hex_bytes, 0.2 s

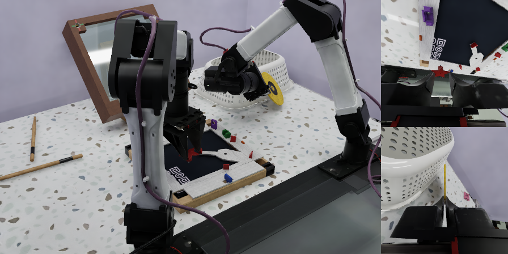R 233 578 1205, 51 30 81, 73 -64 -22, 4. L -6 551 835, 1 100 3, 63 -3 78, 40. Camera 654, 0 51 86, 100 0 0

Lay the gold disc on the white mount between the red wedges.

8008008007ED8067FAFFF800800800800800800FFF
